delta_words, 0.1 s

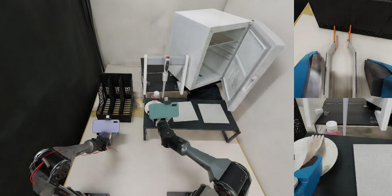R 66 678 534, -7 42 91, 100 1 7, 37. L -263 856 492, -14 70 70, 98 0 19, 95. Camera 885, 1 72 69, 100 -2 0

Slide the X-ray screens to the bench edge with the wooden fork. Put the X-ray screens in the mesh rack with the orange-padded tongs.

R right 2 down 3 tipnear 1 close 37 L left 1 down 3 near 2 tipnear 1 close 42
